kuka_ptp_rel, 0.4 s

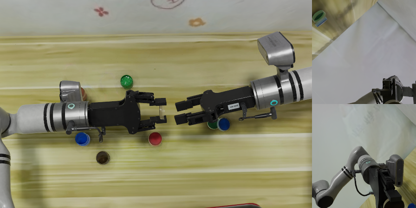R joints 25 110 -71 -77 -83 -103 150, 283 -37 242, -6 96 -26, 66 -16 -74, 46. L joints -24 -111 81 59 70 96 -220, 290 12 239, -4 -100 -3, 73 -5 68, 35. Camera 157 32 863, 23 -3 -97, -11 -99 0

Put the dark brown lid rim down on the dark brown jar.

R: PTP_REL {A1 -0.02, A2 0.03, A3 -0.08, A4 0.03, A5 -0.05, A6 0.05, A7 0.10}
R: GRIP(46.0)
L: PTP_REL {A1 -6.45, A2 5.86, A3 11.86, A4 7.49, A5 13.35, A6 1.62, A7 -9.84}
L: GRIP(24.0)
